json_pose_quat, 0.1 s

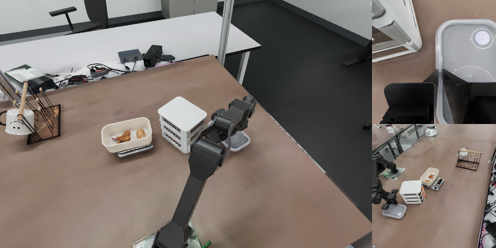R 332 -350 44, 40 10 -91, 18 -98 -2, 5. Camera -120 -1 736, 62 -26 -74, -39 -92 0
{"arm": {"position": [0.332, -0.350, 0.044], "rotation": [0.031, -0.973, -0.086, -0.210], "gripper": 0.005}}

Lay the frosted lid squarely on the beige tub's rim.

{"arm": {"position": [0.332, -0.351, 0.060], "rotation": [0.027, -0.972, -0.087, -0.217], "gripper": 0.000}}
